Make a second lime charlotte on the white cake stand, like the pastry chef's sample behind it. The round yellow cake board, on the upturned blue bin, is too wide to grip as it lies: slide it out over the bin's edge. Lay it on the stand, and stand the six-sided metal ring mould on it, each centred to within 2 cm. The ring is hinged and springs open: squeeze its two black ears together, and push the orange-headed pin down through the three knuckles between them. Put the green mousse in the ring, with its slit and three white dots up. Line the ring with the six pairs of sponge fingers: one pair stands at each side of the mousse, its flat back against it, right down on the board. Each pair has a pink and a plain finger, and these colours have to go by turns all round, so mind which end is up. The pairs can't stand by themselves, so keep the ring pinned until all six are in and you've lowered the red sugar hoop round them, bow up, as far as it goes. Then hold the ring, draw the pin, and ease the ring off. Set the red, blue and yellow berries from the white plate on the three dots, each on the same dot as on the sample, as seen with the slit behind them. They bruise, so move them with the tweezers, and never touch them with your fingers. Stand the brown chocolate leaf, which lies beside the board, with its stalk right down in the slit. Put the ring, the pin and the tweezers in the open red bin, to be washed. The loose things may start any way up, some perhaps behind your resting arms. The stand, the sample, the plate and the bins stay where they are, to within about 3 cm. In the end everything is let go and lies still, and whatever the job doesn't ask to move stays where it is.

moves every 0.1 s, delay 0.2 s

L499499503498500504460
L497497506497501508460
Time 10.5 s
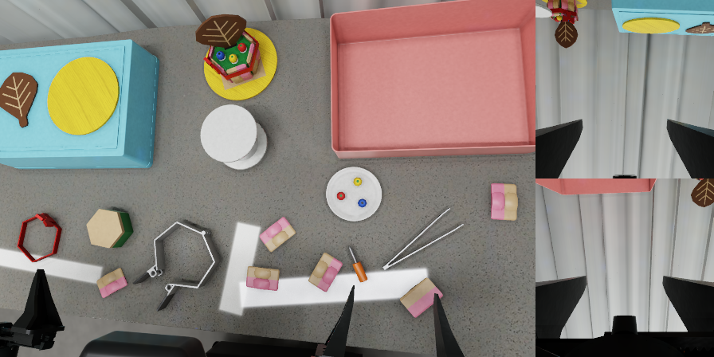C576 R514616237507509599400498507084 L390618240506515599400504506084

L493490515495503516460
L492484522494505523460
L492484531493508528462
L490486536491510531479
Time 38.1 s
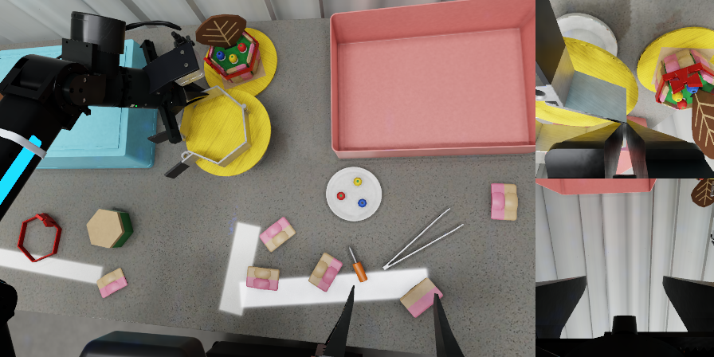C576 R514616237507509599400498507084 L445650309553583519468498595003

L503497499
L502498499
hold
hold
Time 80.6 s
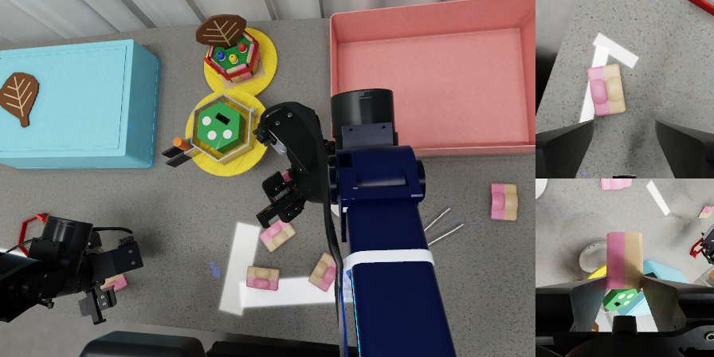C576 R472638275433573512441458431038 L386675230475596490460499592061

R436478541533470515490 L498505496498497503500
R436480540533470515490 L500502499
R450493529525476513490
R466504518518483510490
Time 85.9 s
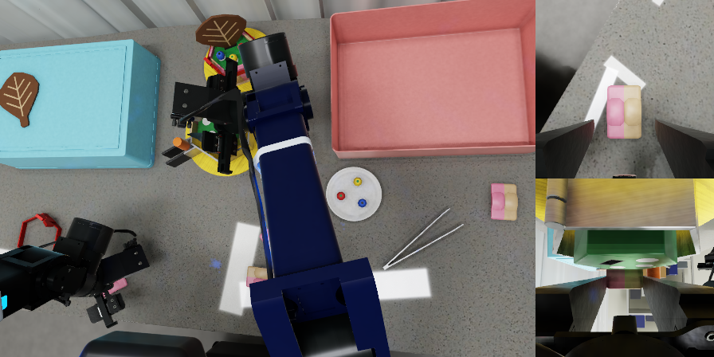C576 R440647296412548505494500400046 L385679227470594484454500589061

R502496499 L500512501
R504491499 L500510502
R514483504502501500500 L500507502
R523476509504503500500 L500505502
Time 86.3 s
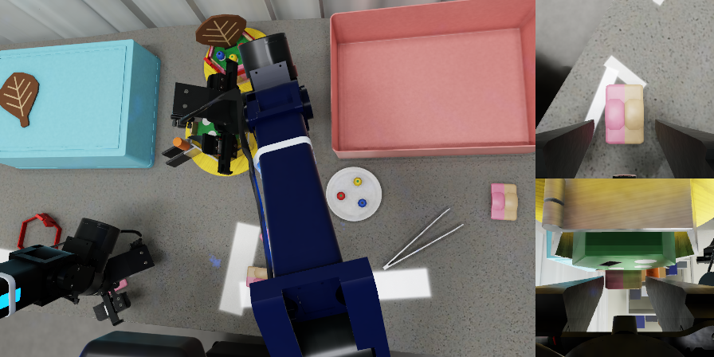C576 R440647296413548505494499400045 L385683227470594484454500589061

R539478521509507501500 L500503501
R549484530512510501500
R555488535513512501500
R555488536514512501500
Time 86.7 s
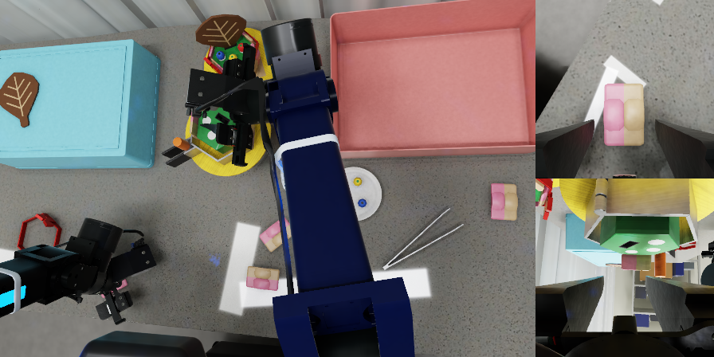C576 R453641303413547516486508401045 L385684227469594484454500589061

R553486536515512500500
R553486535515511500500
R547488531513510500500
R541490527511509500500
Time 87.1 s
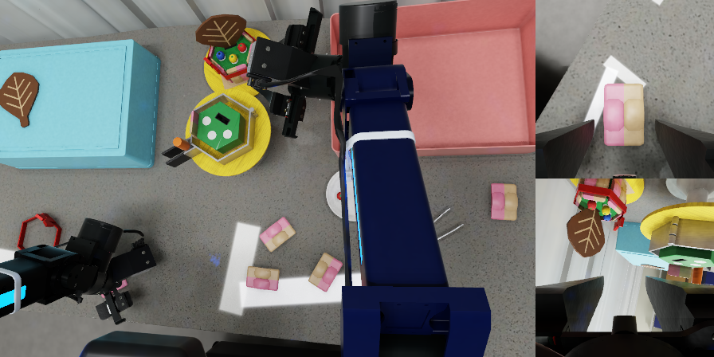C576 R475637316418543537471524407045 L385684227469594484454500589060

R527495518507506501500
R517496512504504501500
R507497506
R502498502
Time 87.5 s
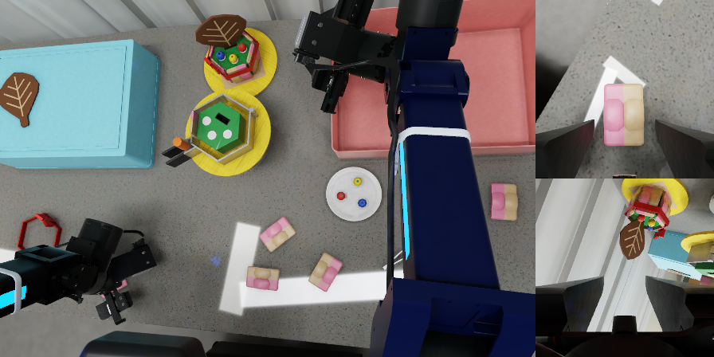C576 R487635324422538549462534414045 L385684227469594484454500589060

hold
hold
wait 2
L500500500501499500460
L500501500501499500460
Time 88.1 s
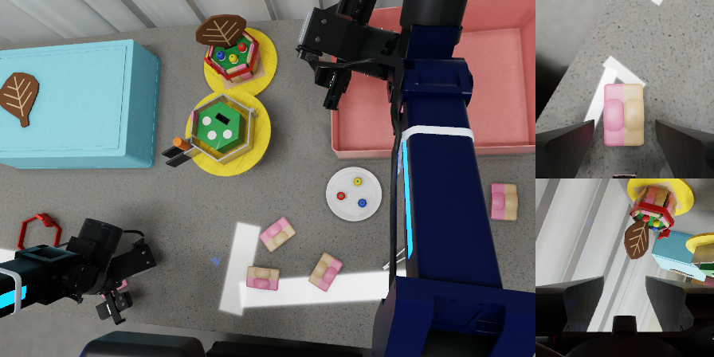C576 R488634324422538550462534414045 L385684227469594484454500589060

L501501501501499499460
L502501501501499499462
L502501501501499499462
L501501501500499499462
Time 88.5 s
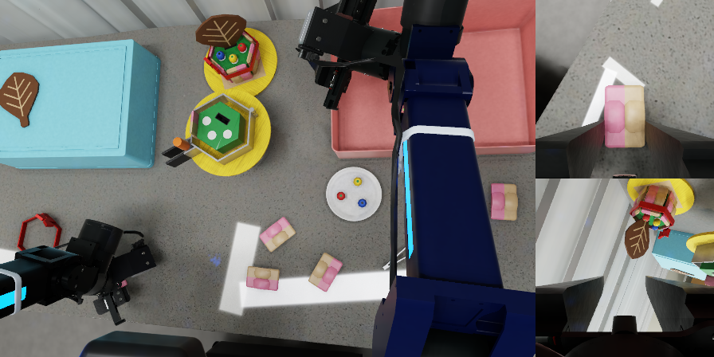C576 R488634324422537550462534414045 L384684227468594484454499589039

L502501501
L502500501
hold
hold
hold
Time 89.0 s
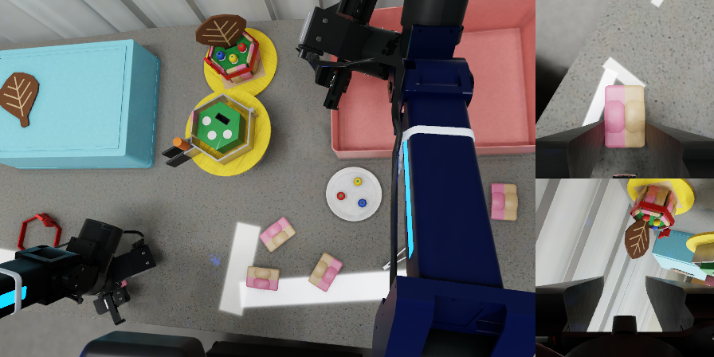C576 R488634324422537550462534414045 L384684227468594484454500589039

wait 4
R494500492492502499481 L501493501
R489501483485505499481 L501485501501501499490
R480502466470510497490 L514471507504513492490
R473501453459513495500 L523462510505525487490
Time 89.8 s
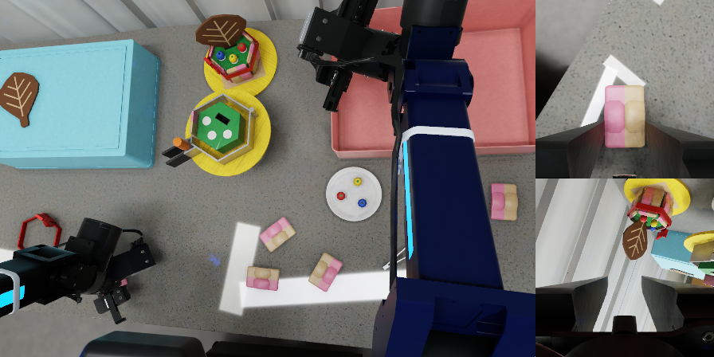C576 R487635323423540549460529413032 L385683228471594485453499588039

R471503445453515494500 L536466516509537482490
R472506442451516494500 L542474518513545480490
R474508441450516493500 L545478520518549482490
R475505441450517493500 L546478523522550484490
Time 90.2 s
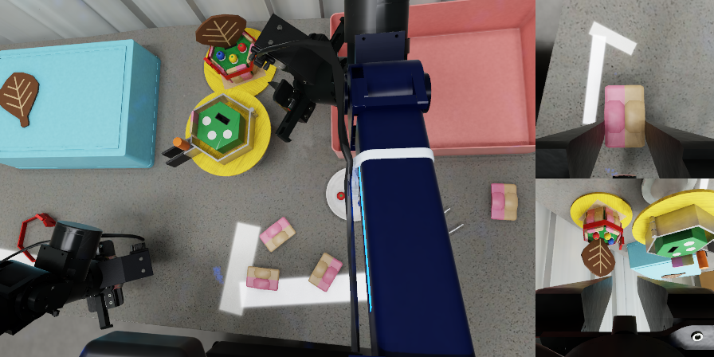C576 R474636303432568529446481418027 L399670234495600505489494599039

R475503440450516493500 L546477525526549487490
R474505439450516493500 L545477525529548489490
R478505445456514493500 L544477524532547491490
R481503453462512493500 L543477524535546493490
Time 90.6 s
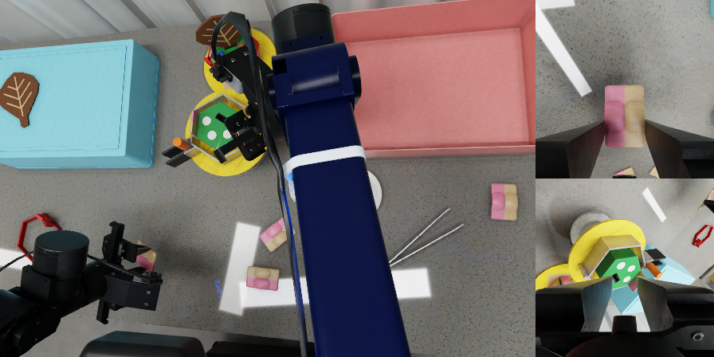C576 R463637282440580494431444454027 L417663242528592528543462582039

R487501468474508496500 L543477524538544495490
R491500478483505497500 L543477524540542497490
R497499489492503498500 L542477523543540498490
R499498494497501499500 L541476522545538498490
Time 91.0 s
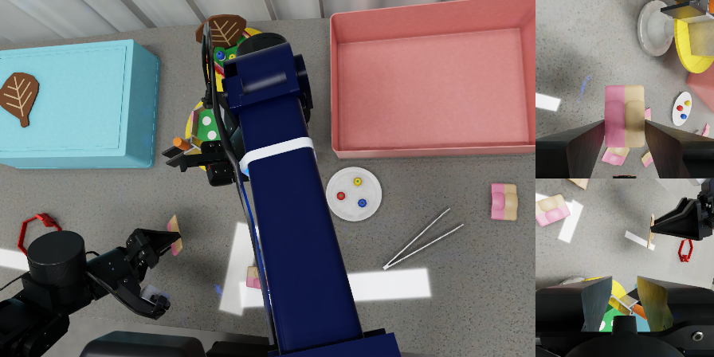C576 R457638270442577472424437484027 L434655251557571541568431524039

R500499497 L535478520541531499490
R501498498 L530480518537525500490
R501497497 L520487512527516501490
R501498498 L512491508519510501490
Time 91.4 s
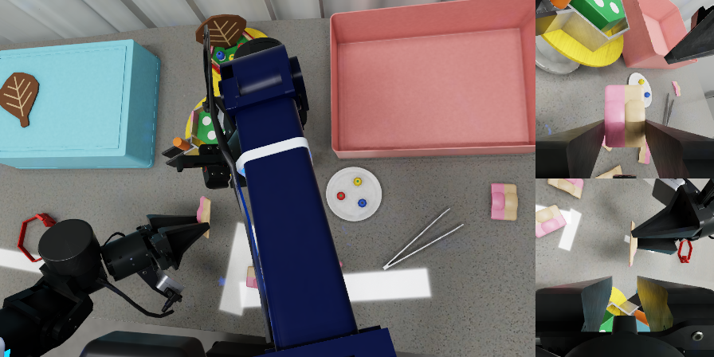C576 R457638269442576471423437487027 L448648258579547540561433459039

R500498498 L505496505510504501490
R500498498 L500499504505500501490
R501498499 L498501503
L498501503
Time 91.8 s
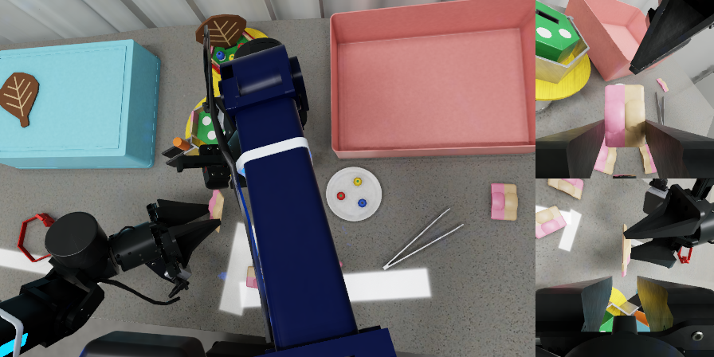C576 R457638269442576471423437487027 L452646259583540539555440443039

L498502502
L498502502
L498502502
L498501502
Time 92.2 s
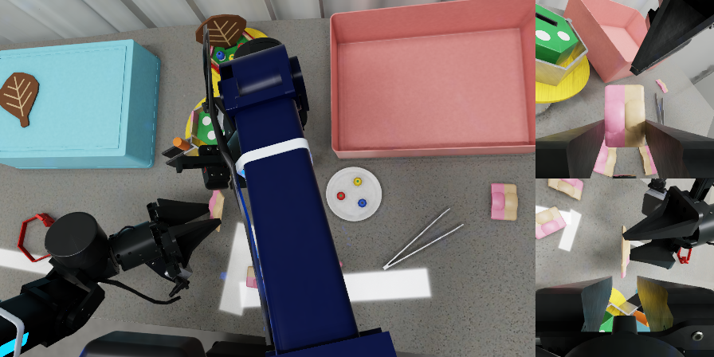C576 R457638268442576471423437487027 L452646259583540539556440443039

hold
hold
hold
hold
